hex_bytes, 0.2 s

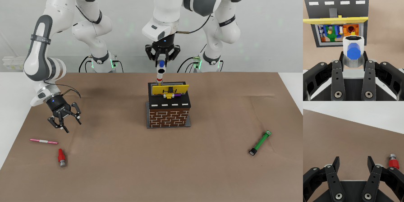R -358 745 408, 58 50 -65, -80 16 -58, 62. L 44 518 591, -4 100 4, -100 -3 -2, 37. Camera 876, 1 80 60, 100 -1 0

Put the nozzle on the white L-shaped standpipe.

7189FC8936918307D249B80980287A7F57FE808FF6
